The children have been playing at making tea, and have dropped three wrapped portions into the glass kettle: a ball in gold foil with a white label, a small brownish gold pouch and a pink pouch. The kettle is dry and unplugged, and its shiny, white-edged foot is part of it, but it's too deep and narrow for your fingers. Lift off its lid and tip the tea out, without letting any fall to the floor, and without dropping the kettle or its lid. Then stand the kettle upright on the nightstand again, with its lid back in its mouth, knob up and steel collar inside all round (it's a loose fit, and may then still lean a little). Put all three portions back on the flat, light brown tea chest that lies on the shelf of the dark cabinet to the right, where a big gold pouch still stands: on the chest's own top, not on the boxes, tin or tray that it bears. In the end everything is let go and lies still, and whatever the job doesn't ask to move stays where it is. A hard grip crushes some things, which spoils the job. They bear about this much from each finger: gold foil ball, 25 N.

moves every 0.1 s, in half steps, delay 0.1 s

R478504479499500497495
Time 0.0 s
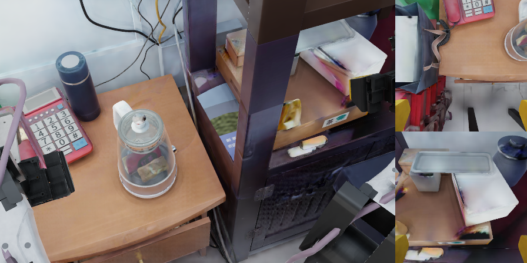C556 R581652384470552580594500535094 L436654328483588544593500536094

R458508459497502497495
R453500453498502493500
R445486448502502490494
R437490445501500492494
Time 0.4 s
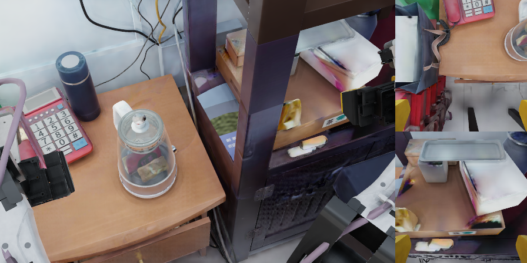C556 R575655377472555579594500534087 L436654328483588544593500536094

R434500442498500493500
R451500459
R451502460497500497494
R444506456494500498494
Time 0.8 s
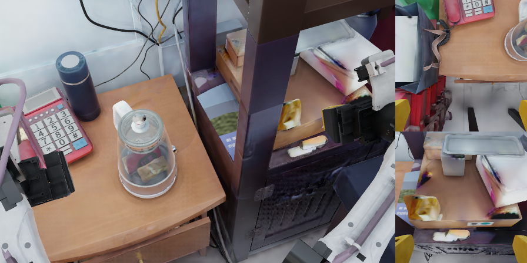C556 R566655369473556578594497534081 L436654328483588544593500536094

R433506445492500497500
R451498459
R451496460497500497495
R444504460492498499495
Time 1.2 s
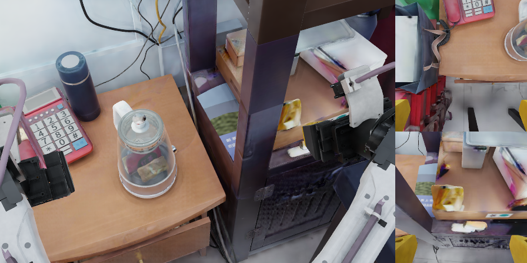C556 R557655361474559576593496535076 L436654328483588544593500536094

R431506451489498500500
R452500463494500498500
R454498464492500499495
R446502463489498500495
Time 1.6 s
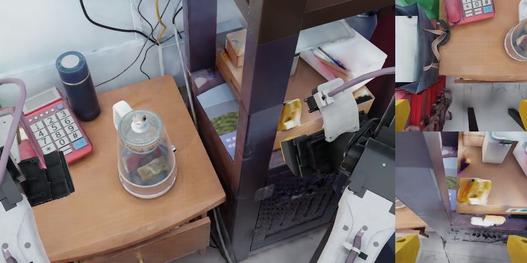C556 R547655354472562573592496539072 L436654328483588544593500536094

R432500458487496501500
R452498467491500501500
R454496468489500502495
R446496467489498502495
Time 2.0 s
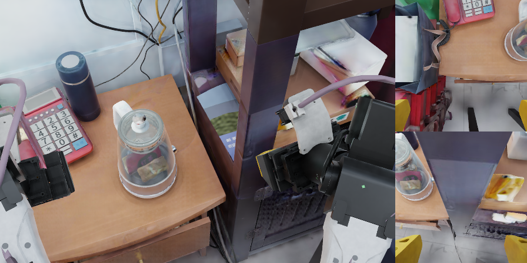C556 R536656347467566568589499545067 L436654328483588544593500536094

R433492462487496501500
R460486475493504502500
R461484484493508502500
R449482488494506500500
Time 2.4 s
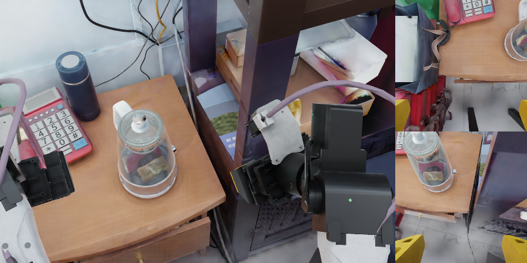C556 R525658342462571559586503552066 L436654328483588544593500536094

R444478490494504500500
R447480510496510500494
R443486528496510500494
R432490534494510500500
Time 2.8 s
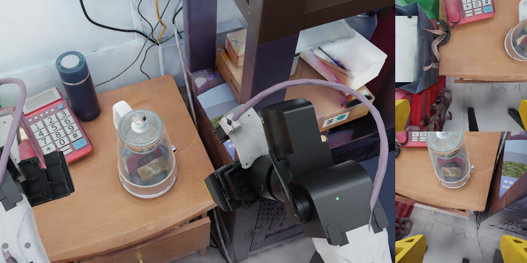C556 R512658340458575551581506558060 L436654328483588544593500536094

R456486526498512499500
R462484539502512501500
R457486552504510501500
R444484560504504501500
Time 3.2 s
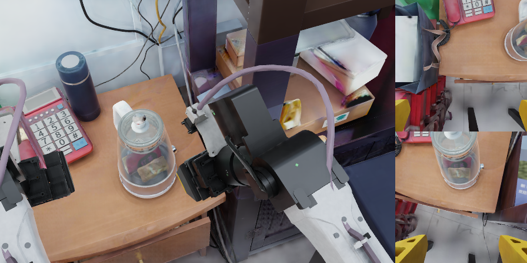C556 R503661346461579546582508556060 L436654328483588544593500536094

R458484544
R459488549504504500500
R456484556508504501500
R445486569506502500500
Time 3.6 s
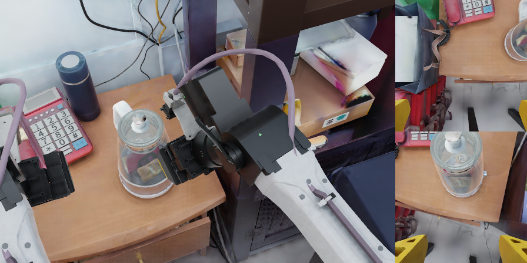C556 R496664354463582544582507556060 L436654328483588544593500536094

R460488551
R457488552506502500500
R452482559508500501500
R441486572506500500500
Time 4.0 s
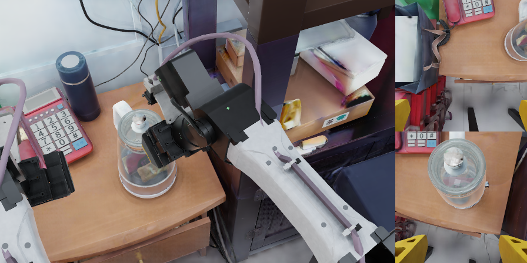C556 R489667362465584542582506556060 L436654328483588544593500536094

R456490554
R455490554506500500495
R451484558508500501495
R439488571507498498500
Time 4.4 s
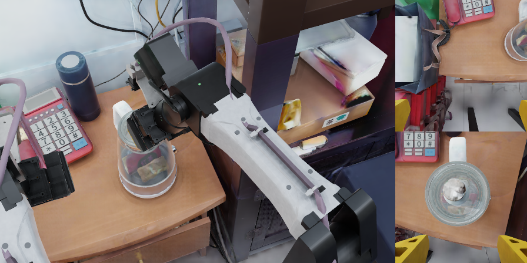C556 R482670371467585540582506557056 L436654328483588544593500536094

R452492555507500498500
R455494554505500498500
R451490558505498498500
R440494570
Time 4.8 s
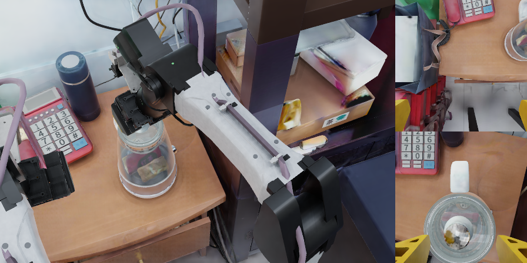C556 R474672380468587539582505557056 L436654328483588544593500536094

R456498550
R461510543502498494500
R461508543500498494500
R457512548502498494500
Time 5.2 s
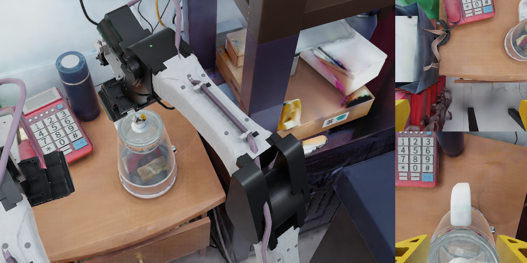C556 R468676388470588536582504557056 L436654328483588544593500536094

R463518542502498494500
R472516530502498494500
R478510524504498495500
R483506517504498495500
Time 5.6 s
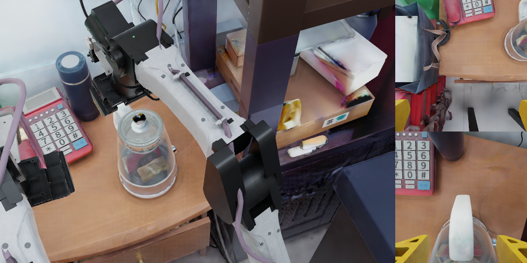C556 R464681393474591533582503557056 L436654328483588544593500536094

R484504515504498495500
R484504513504498495500
R484504513506498496500
R487504512504498495500
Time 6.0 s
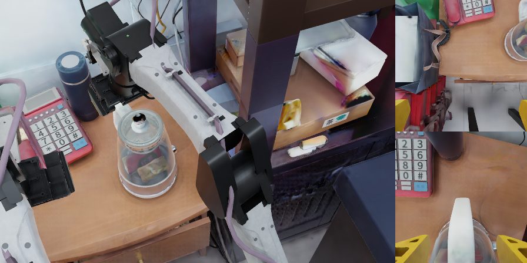C556 R463684394476592532582502557056 L436654328483588544593500536094

R486504514
R487500512
R488496508505498498500
R488490508506498500500
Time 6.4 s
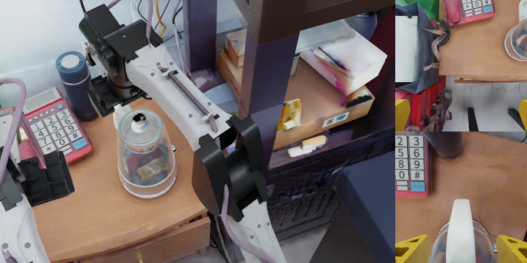C556 R463686395477592531582502557056 L436654328483588544593500536094

R488490508506498500500
R491490507506498500500
R491490507506498500500
R492492505
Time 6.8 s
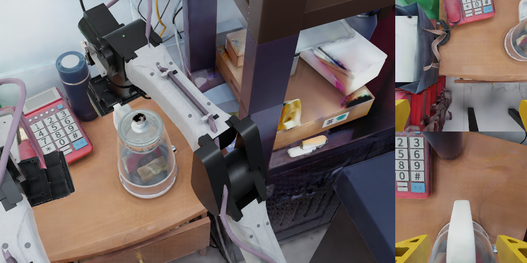C556 R462686395477592531582501557056 L436654328483588544593500536094

R494494504
R497498503
hold
hold
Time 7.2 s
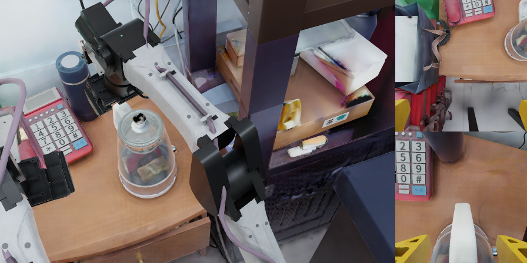C556 R461685395477592533582500557056 L436654328483588544593500536094

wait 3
R496516505497498497491
R495528507493496495491
R495540507492496493500
R499538504489496494500
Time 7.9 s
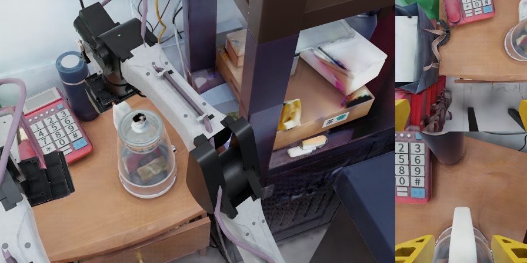C556 R460688397478593531581499558047 L436654328483588544593500536094

R500522500492498497500
R500514500
R503510499
R503516499
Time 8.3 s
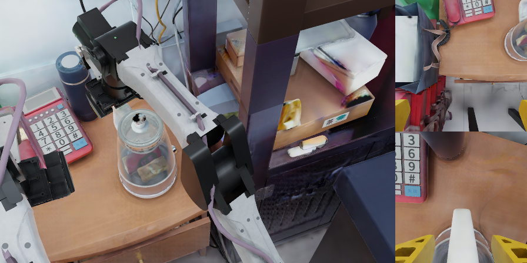C556 R459691398479593530581499559047 L436654328483588544593500536094

R507524494494500498500
R508526490492500497500
R507522492492500497500
R507518492494500498500
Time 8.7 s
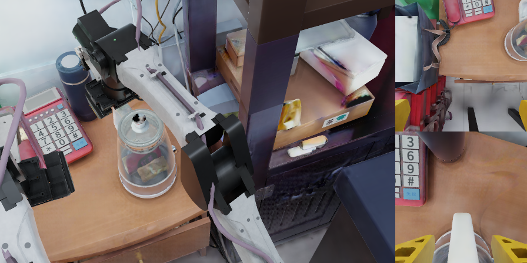C556 R459693398480593530581499559047 L436654328483588544593500536094

R507516492494500498500
R507518492494500498500
R507516492494500498500
R507514492494500498500
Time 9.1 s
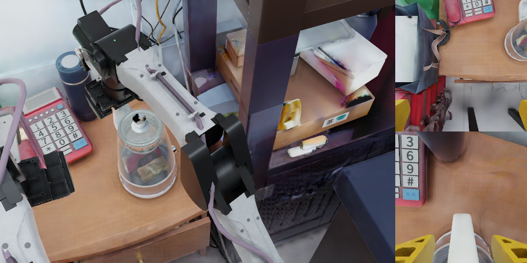C556 R459694398480594529581499559047 L436654328483588544593500536094

R507508494
R506502496
R503498497
R502490501
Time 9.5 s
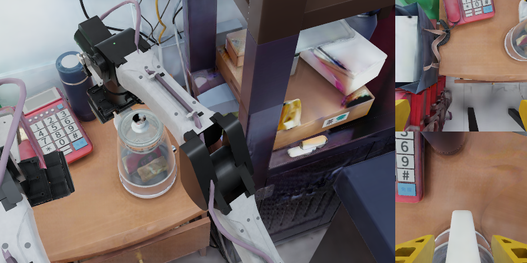C556 R460697397482595527580499559047 L436654328483588544593500536094

R501488503
R500490500
R500490500
R498490499
R501490498
R500490500
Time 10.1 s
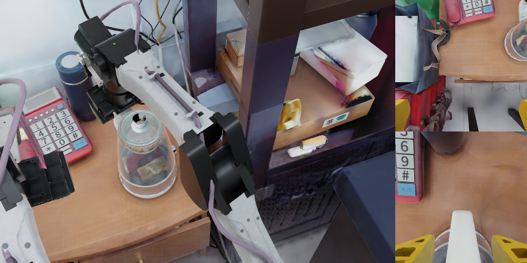C556 R460697397481595527580499559047 L436654328483588544593500536094

R500490500
R500492500
R500494500
R500496500
hold
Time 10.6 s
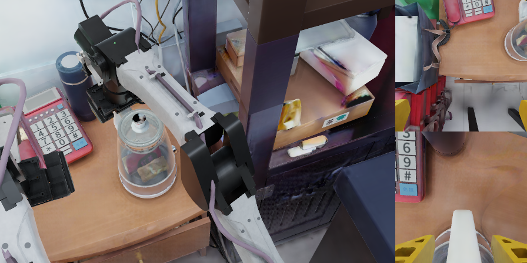C556 R460695397481594527580499559047 L436654328483588544593500536094

hold
hold
R500500500500500500460
R500500500500500500460
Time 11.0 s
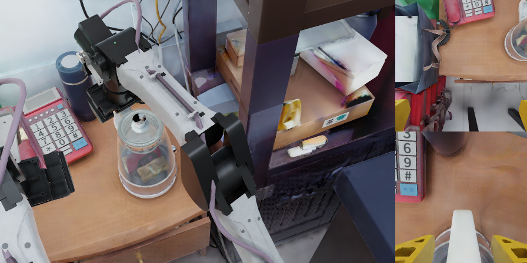C556 R460695397481594528580499559036 L436654328483588544593500536094

R500500500500500500476
R500500500500500500476
R500500500500500500476
R496500494500492500490
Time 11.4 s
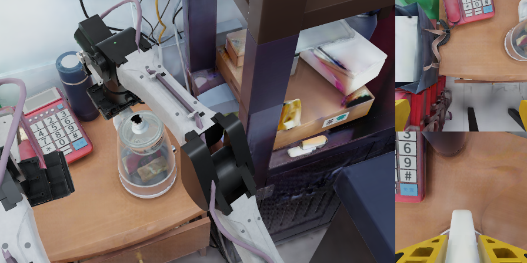C556 R460695397481594527580499560025 L436654328483588544593500536094

R492500488500484500490
R484500479498470499490
R481500472500458500490
R478500462500450500490
R476502455498446499490
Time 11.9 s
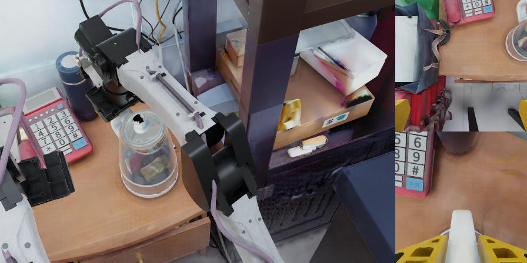C556 R458695395476594524570499571025 L436654328483588544593500536094

R477500453498444499490
R476500449498444499490
R480502444498444499490
R483502442498444499490
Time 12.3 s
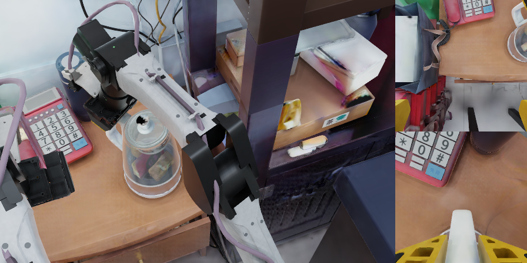C556 R455695389471594517550499586025 L436654328483588544593500536094

R485502441498444499490
R487502442497444501490
R490502441497444501490
R493502440497442501490
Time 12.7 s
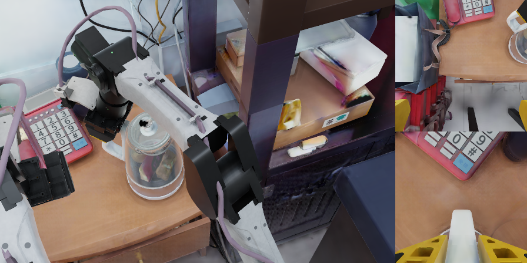C556 R454695382468594509527499596025 L436654328483588544593500536094

R496502437497442501490
R498502435498442499490
R502502437498444499490
R506502438497444501490
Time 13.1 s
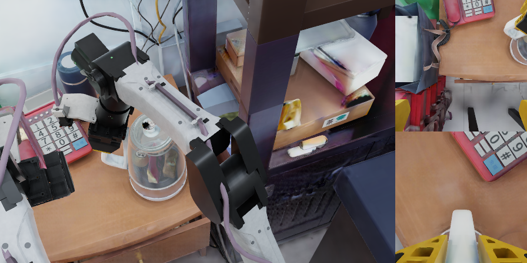C556 R454695374466594500500500600025 L436654328483588544593500536094

R510500440497444501490
R513500441498444499490
R515500444497444501490
R515500442497444501490
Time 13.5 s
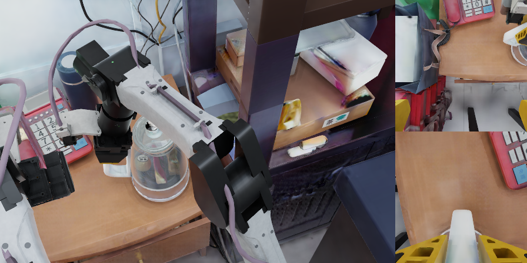C556 R456695367467594492474500597025 L436654328483588544593500536094

R520500441497444501490
R522500442497444501490
R523500444497446501490
R523500449497448501490
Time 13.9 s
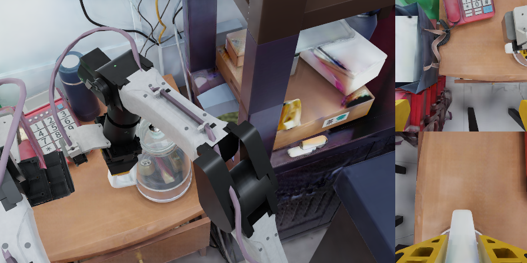C556 R460695360471594483450500587025 L436654328483588544593500536094

R517500459497460501490
R516500463497466501490
R514500467497470501490
R514500469496472500490
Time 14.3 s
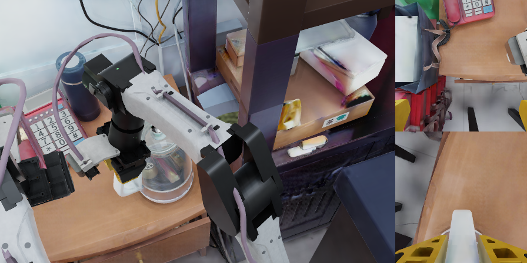C556 R463695355474594478436500576025 L436654328483588544593500536094

R512500473496474500490
R509500476497478501490
R511500476497478501490
R513500477496478499490
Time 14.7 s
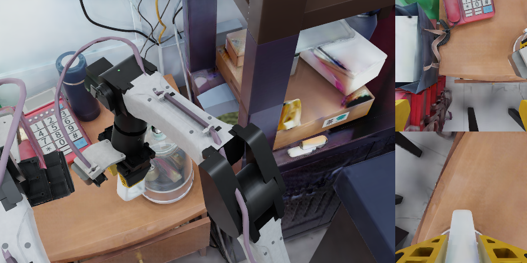C556 R465695353476594476428500569025 L436654328483588544593500536094

R510500478496482499490
R506500483497486501490
R504500484496492499490
R502500488496494499490
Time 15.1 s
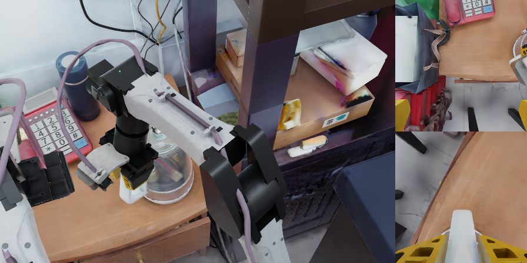C556 R466695352478594474424500564025 L436654328483588544593500536094

R500500489
R500500489
R500500489
R500500489
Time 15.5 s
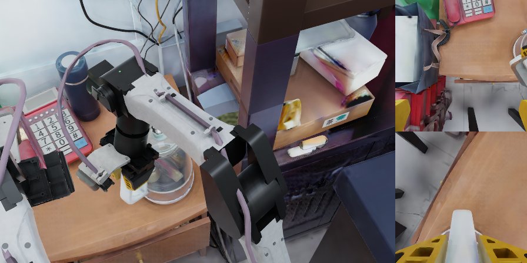C556 R467695352478594474423500563025 L436654328483588544593500536094

R497500490
R496500492
R496500492
R498500495
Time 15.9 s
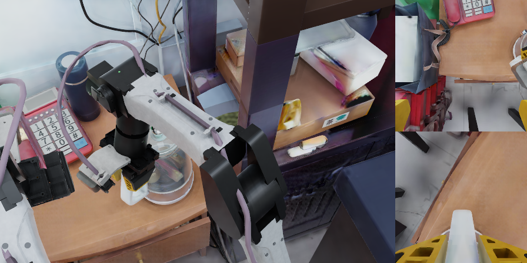C556 R467695351479594473422500562025 L436654328483588544593500536094

hold
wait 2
R498500499499502502536
R498500499497502501536
R497500501499502502526
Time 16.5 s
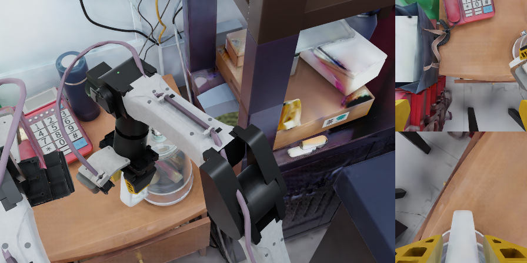C556 R466695350479593471422501562059 L436654328483588544593500536094

R500502506
R501502509
R502502507
R504478508514500503500
R504454508525500507500
R508436512528512510500
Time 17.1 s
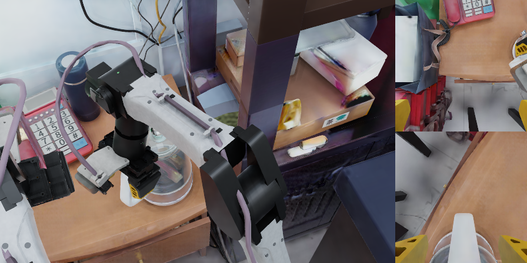C556 R466692350476594475422497563059 L436654328483588544593500536094

R517434513524524511500
R524456515512538509500
R529474519500546504500
R534482523494552504500 L510512508509510499494
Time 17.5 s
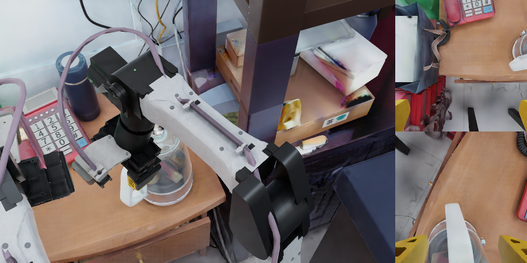C556 R467681351466593488432484571059 L436654328483588544593500536094

R535482528491556507500 L519524513518518498494
R533478525492556510500 L534538517525530495490
R530474522491556512500 L544538514531536492493
R527472520489556513500 L548538515533540491490
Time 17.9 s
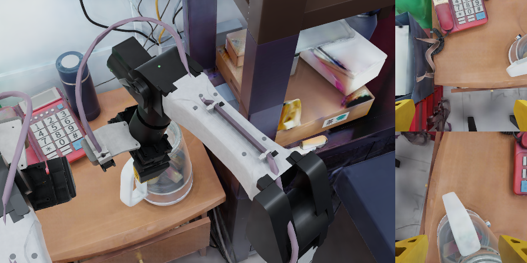C556 R472677355459591497454482587059 L437660331487583555596497526082

R527474520489556513500 L551538519535542492492
R526478522488556515500 L554538522535544492490
R528482521488556515500 L554538520536546490494
R528484521488556515500 L555538518536546490492
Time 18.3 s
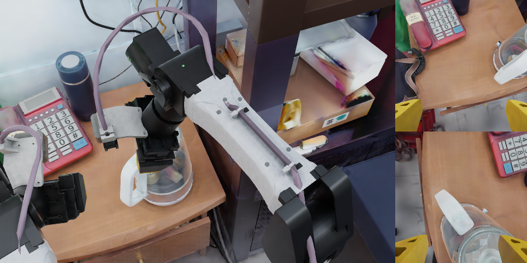C556 R475672358452588506478481596059 L442667335499573568599493509070

R527488520487556512500 L555538518536546490494
R525494520487556512500 L556536516536548490493
R524500522489556513500 L554534516536548490500
R527506525489558513500 L555534514538548490494
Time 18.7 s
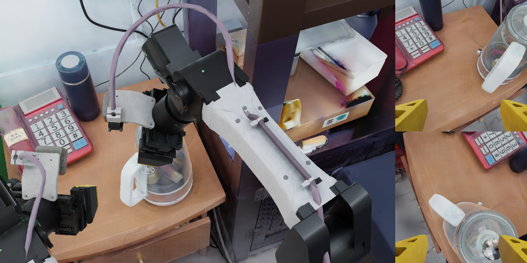C556 R478668361447583517508485599059 L448676340519558579598490484060

R529510526490558511500 L555534514538546490500
R528516528488560510500 L554540509536546488500
R528520528488560508500 L552542509533546487500
R528524529490560509500 L551544506531548486495
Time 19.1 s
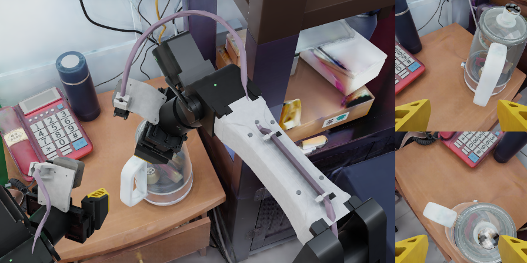C556 R480668363446579528534491593059 L454683344537542583592494462056

R529524530490562509500 L551542506533548487495
R530526528490562509500 L548536503532544488500
R528526528490560509500 L548530498528540487500
R519534528493548506500 L537512492519528488500
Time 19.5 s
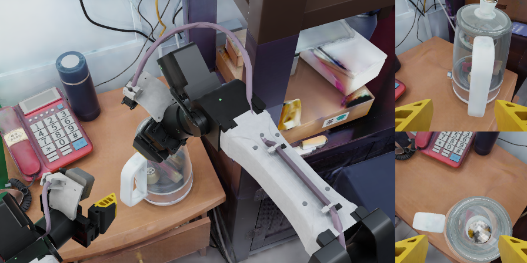C556 R483670367449577539559498581059 L458690347553529580584499445052

R511538528495536502500 L529504490510520489500
R506540524496526499500 L523496489507514492500
R504534518497518497500 L518498492504510495500
R503534516498512495492 L515498493504508495500
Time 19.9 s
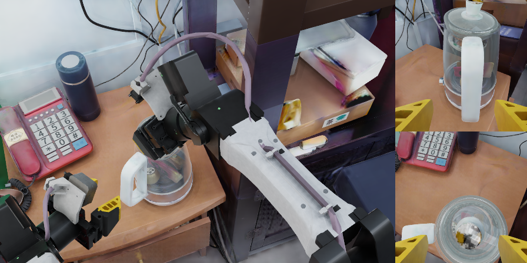C556 R483673370452575545569502572059 L460691347558525578580499441052

R500536517498508495492 L515498493504508495500
R498540516498506493500 L513500494501506496500
R496542516496504492500 L508502496
R497544514496504492500 L505502498
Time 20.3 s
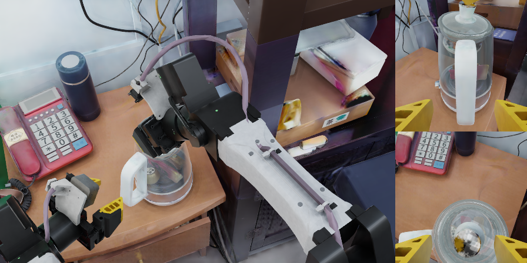C556 R482675371452575546571502571052 L462690346560522576579499438052

R499540515496504492500 L503502499
R500534511496504492500
R503530510498504493500
R503526510498504493500
